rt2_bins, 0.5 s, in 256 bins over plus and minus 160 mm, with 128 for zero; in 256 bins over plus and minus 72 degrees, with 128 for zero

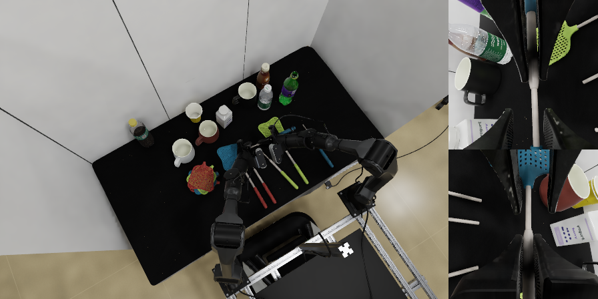R 366 -59 136, 49 63 -60, 79 -4 61, 8. L 378 -9 134, 50 -63 -59, -73 5 -68, 25. Camera 85 254 1362, 26 -13 -96, -49 -87 -1

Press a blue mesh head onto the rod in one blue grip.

0 129 103 112 132 137 118 255 129 128 129 128 129 128 190
